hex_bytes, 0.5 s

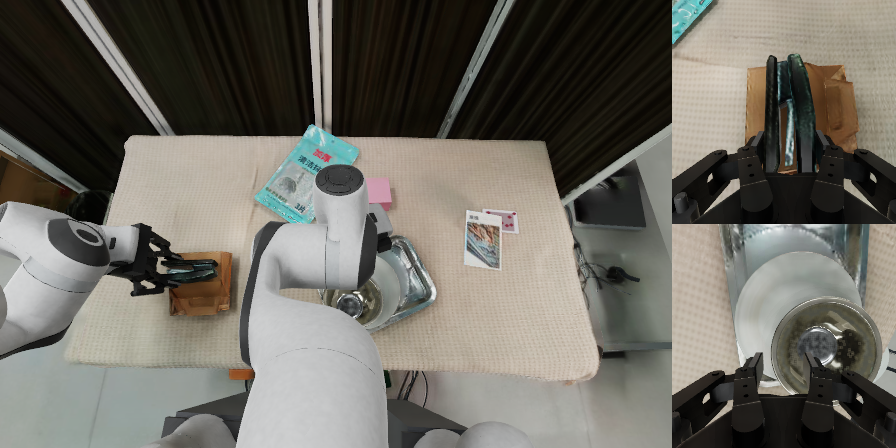R 26 778 198, 5 99 -16, 33 -16 -93, 40. L -353 785 196, 42 91 1, 4 -1 -100, 46. Camera 877, 1 93 37, 100 -1 0

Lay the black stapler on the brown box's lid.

81180A81380380C7F88718047FD807800800800EED
